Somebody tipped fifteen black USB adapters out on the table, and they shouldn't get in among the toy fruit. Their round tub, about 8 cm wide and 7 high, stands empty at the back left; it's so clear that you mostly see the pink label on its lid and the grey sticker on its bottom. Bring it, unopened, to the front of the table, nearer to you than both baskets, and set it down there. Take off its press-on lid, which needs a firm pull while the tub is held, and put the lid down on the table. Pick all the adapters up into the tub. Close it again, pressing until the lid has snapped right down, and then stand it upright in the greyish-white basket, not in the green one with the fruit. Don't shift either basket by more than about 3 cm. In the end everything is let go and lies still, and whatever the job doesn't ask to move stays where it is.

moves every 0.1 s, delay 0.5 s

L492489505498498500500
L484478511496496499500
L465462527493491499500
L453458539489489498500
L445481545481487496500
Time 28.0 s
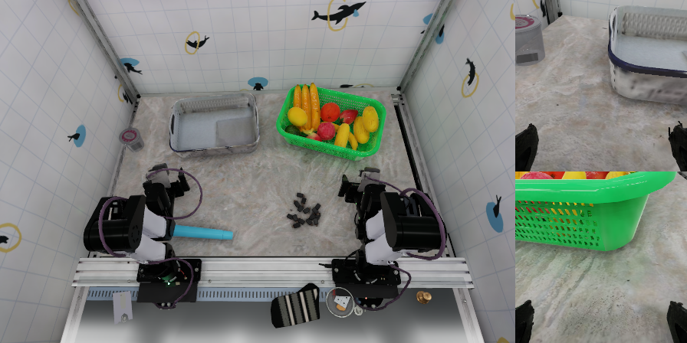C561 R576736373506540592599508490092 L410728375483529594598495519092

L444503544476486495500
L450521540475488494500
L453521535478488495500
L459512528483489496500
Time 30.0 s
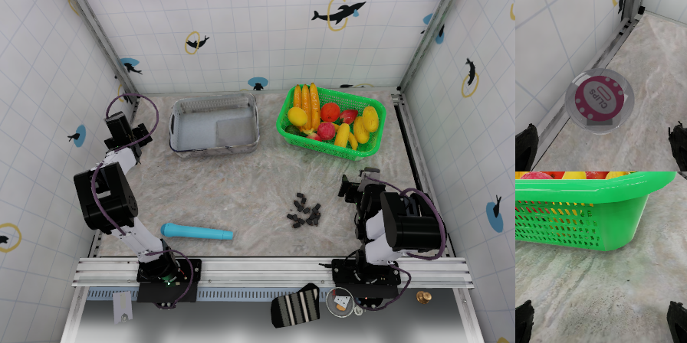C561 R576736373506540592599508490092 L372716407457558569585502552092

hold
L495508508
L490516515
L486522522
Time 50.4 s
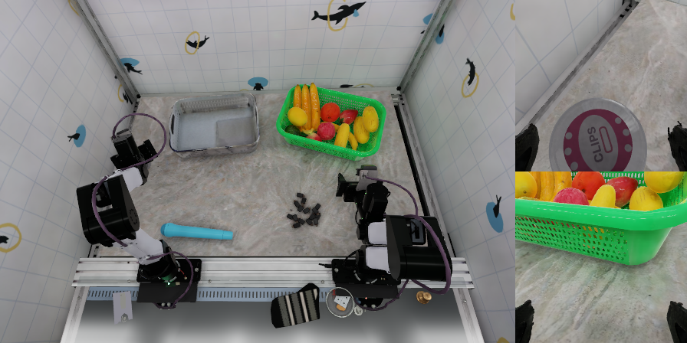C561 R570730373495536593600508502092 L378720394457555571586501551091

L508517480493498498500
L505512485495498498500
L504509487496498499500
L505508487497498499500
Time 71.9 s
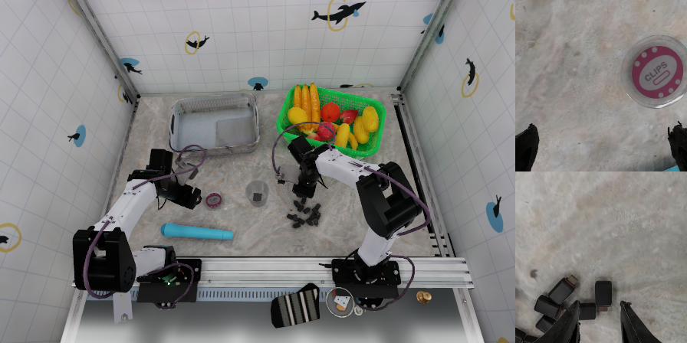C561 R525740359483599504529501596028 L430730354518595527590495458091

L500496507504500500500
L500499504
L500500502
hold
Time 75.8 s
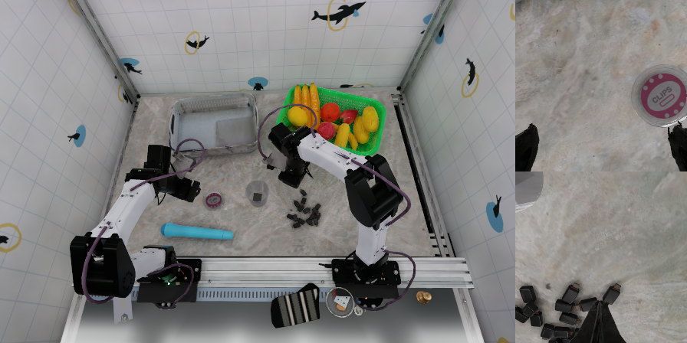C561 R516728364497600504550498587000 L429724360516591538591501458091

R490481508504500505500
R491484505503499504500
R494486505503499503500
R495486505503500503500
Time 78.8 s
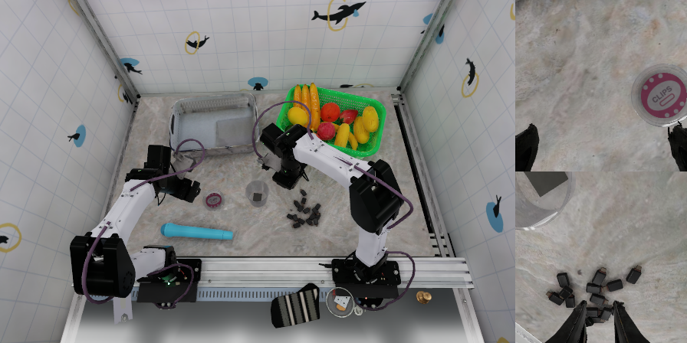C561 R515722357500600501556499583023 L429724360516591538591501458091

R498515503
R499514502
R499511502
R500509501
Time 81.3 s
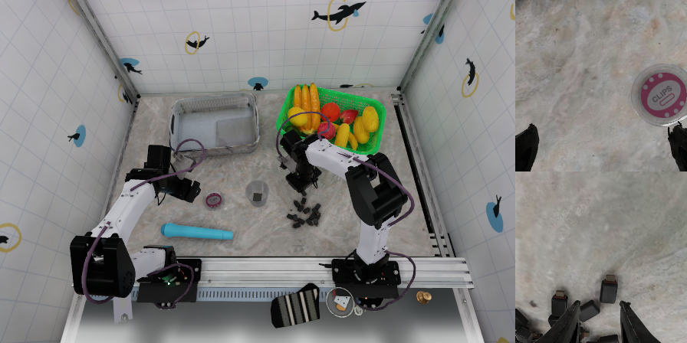C561 R526739363499600500579501561027 L429724360516591538591501458091

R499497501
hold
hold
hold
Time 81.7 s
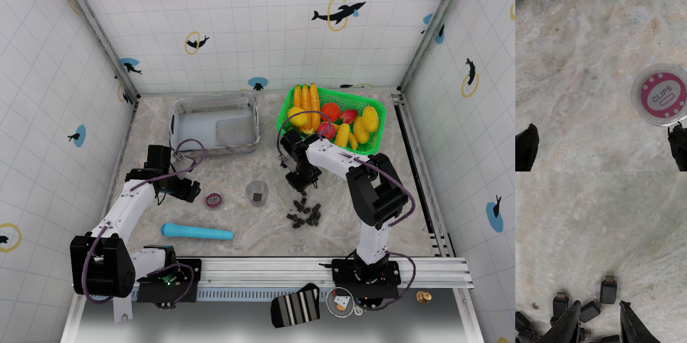C561 R526738363498600501581501559027 L429724360516591538591501458091

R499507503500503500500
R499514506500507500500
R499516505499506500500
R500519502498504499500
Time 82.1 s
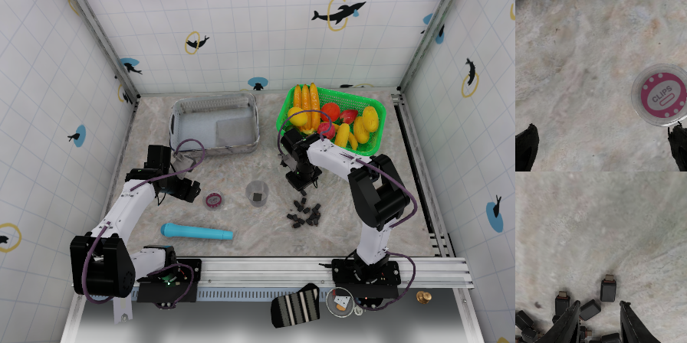C561 R526738364497600502581501559027 L429724360516591538591501458091

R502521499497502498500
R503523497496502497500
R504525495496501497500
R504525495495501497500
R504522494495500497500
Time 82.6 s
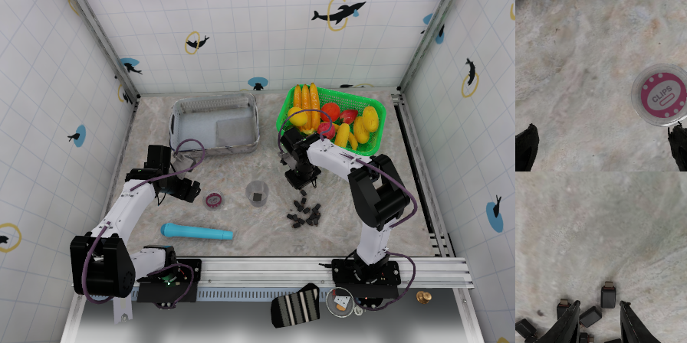C561 R525738365495600505583501556027 L429724360516591538591501458091

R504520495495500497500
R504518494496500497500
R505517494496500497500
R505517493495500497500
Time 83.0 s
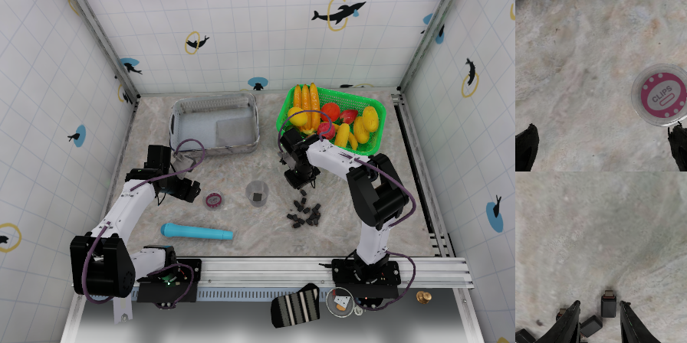C561 R524739366495600506584501554027 L429724360516591538591501458091

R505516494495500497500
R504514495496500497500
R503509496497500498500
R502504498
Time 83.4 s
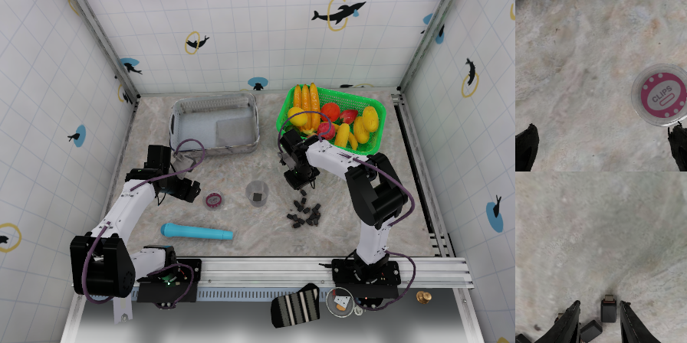C561 R524740366495600506584501554027 L429724360516591538591501458091

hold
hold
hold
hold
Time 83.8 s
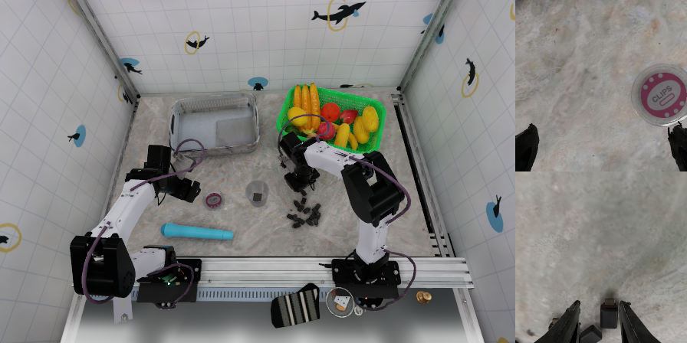C561 R525744365497600502584501554027 L429724360516591538591501458091

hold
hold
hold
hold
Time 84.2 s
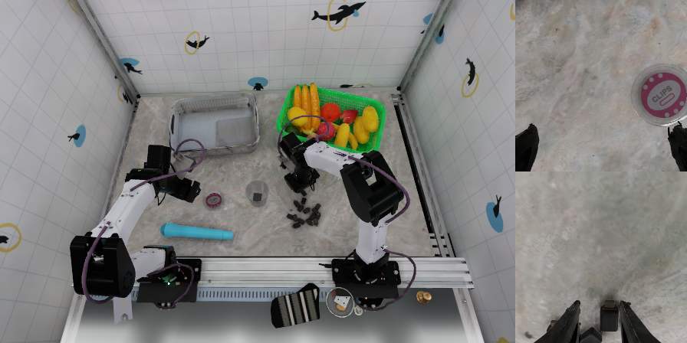C561 R525744365497600502584501554027 L429724360516591538591501458091

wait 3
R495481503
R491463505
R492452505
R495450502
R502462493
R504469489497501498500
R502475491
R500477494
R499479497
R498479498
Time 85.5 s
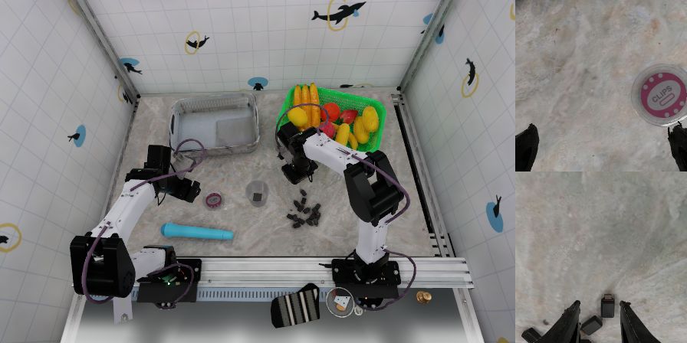C561 R523734369496600503584501554027 L429724360516591538591501458091

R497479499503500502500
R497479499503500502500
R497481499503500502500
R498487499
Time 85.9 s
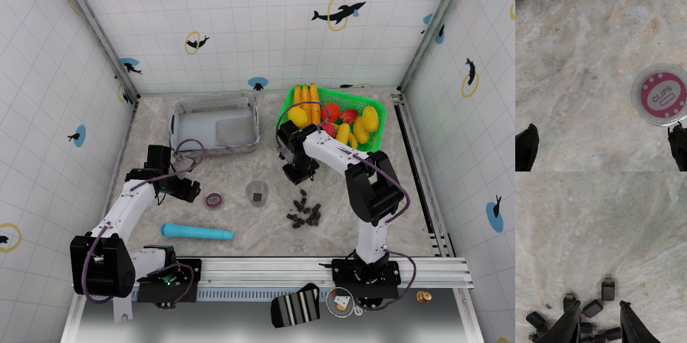C561 R524733367499600500584501554027 L429724360516591538591501458091

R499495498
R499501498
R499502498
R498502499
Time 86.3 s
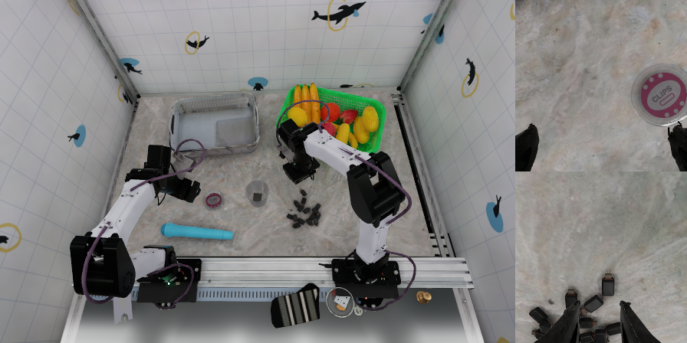C561 R524730367498600501585501553027 L429724360516591538591501458091

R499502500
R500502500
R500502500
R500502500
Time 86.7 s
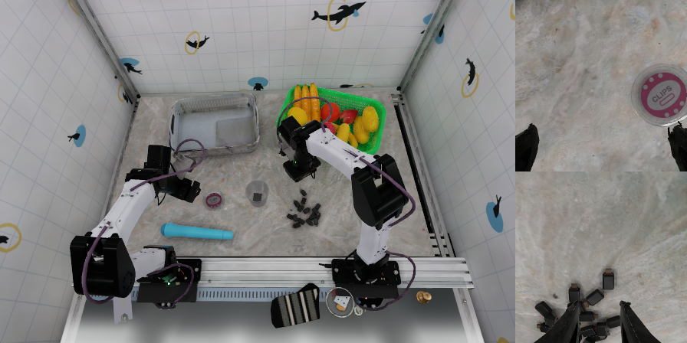C561 R524728367497600502585501553027 L429724360516591538591501458091

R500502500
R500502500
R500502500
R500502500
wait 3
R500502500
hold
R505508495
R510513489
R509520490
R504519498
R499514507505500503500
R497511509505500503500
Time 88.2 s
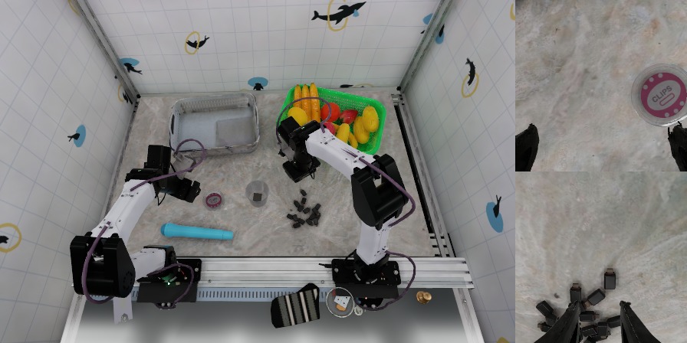C561 R524728366497600502585501553027 L429724360516591538591501458091

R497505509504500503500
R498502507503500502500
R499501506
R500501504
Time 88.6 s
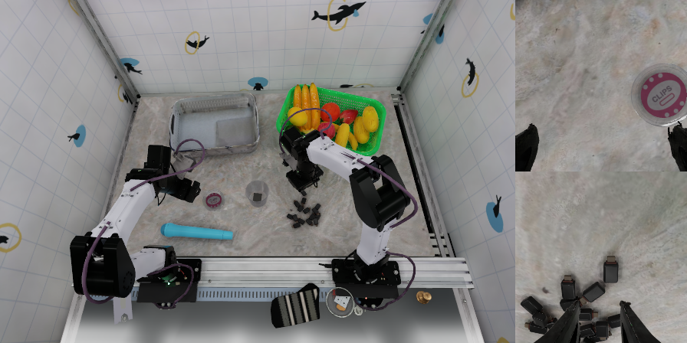C561 R527735361500600498585501553027 L429724360516591538591501458091

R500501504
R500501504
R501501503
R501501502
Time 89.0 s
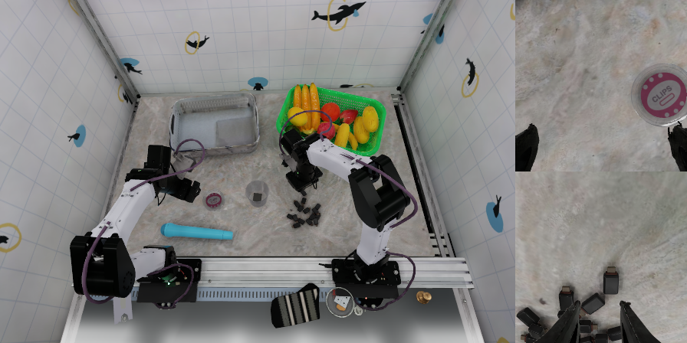C561 R526737362498600500585501553027 L429724360516591538591501458091

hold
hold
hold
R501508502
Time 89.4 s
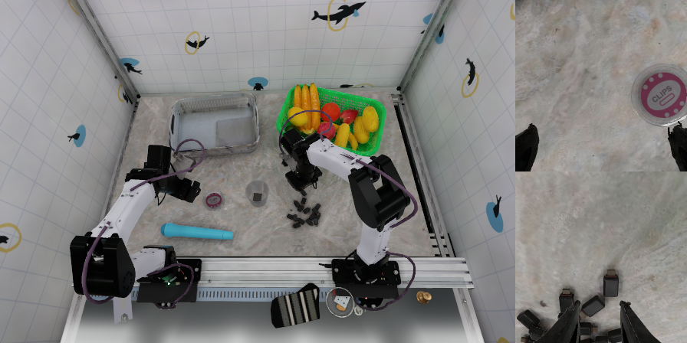C561 R526737363498600501585501553027 L429724360516591538591501458091

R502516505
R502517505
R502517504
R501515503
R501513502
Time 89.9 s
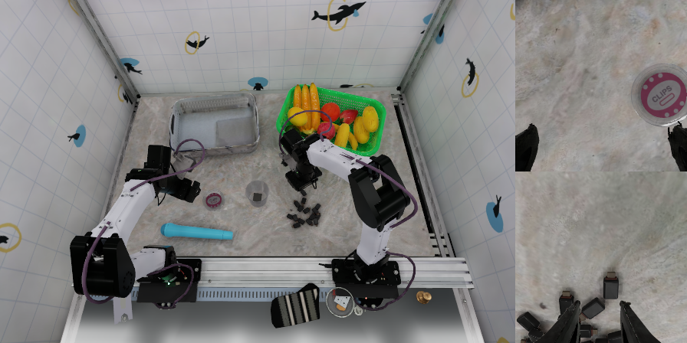C561 R526737363497600502585501553027 L429724360516591538591501458091

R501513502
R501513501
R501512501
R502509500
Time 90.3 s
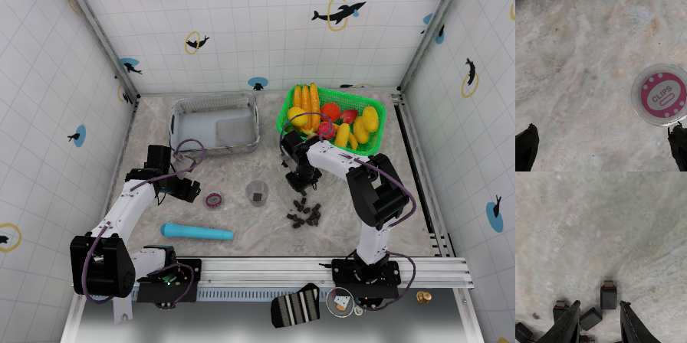C561 R526741364497600503585501553027 L429724360516591538591501458091

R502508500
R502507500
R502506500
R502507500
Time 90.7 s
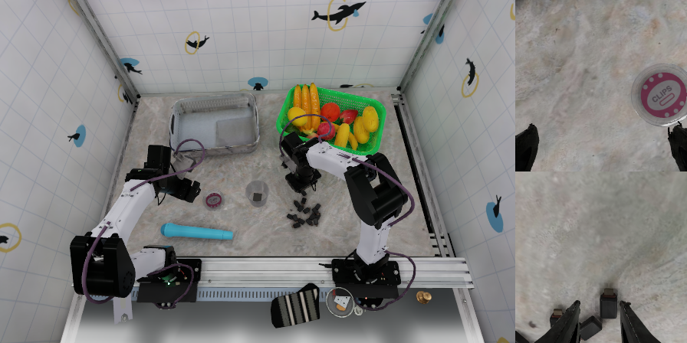C561 R526742364496600503585501553027 L429724360516591538591501458091

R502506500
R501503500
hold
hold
